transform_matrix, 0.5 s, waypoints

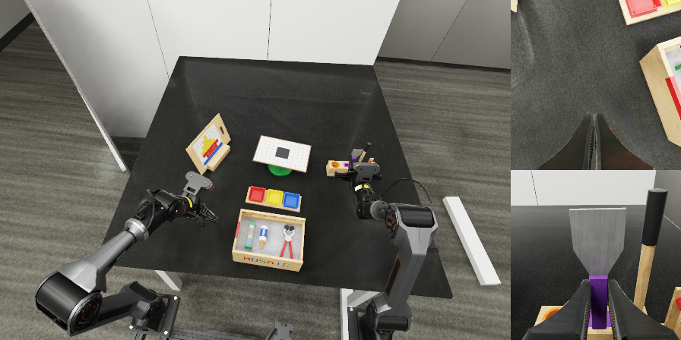R 533 -317 122, 99 3 -15, 3 -100 0, 13. L 266 206 190, 43 -19 -88, -41 -91 0, 0. Camera -137 33 999, 57 2 -82, 6 -100 2
right matrix: 0.149 0.031 0.988 0.533 0.009 -1.000 0.030 -0.317 0.989 0.004 -0.149 0.122; gripper: 0.013
left matrix: 0.806 -0.412 0.425 0.266 -0.364 -0.911 -0.194 0.206 0.467 0.002 -0.884 0.190; gripper: 0.000

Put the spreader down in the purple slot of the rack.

right matrix: 0.175 0.031 0.984 0.557 -0.001 -0.999 0.032 -0.315 0.985 -0.006 -0.175 0.106; gripper: 0.000
left matrix: 0.807 -0.412 0.423 0.266 -0.364 -0.911 -0.193 0.206 0.465 0.002 -0.885 0.189
